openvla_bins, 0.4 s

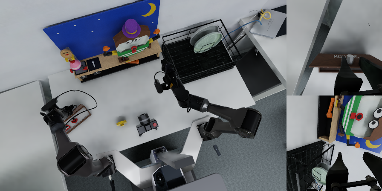R 108 -149 897, -28 -74 61, -31 -53 -79, 54. L -434 101 998, -19 3 98, 75 -64 17, 37. Camera 1080, 0 -28 -96

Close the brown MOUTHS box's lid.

128 128 128 129 128 128 134 128 128 128 128 128 128 90
